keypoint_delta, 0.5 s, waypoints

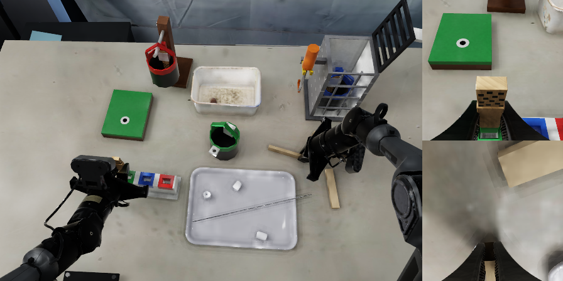R 215 835 361, -31 94 11, -33 0 -94, 7. L -225 743 298, 11 57 81, 99 0 -13, 17. Camera 850, -2 90 44, 100 3 0

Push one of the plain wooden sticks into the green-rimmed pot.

R500500500494498494499499507 L500504497482499502516500497
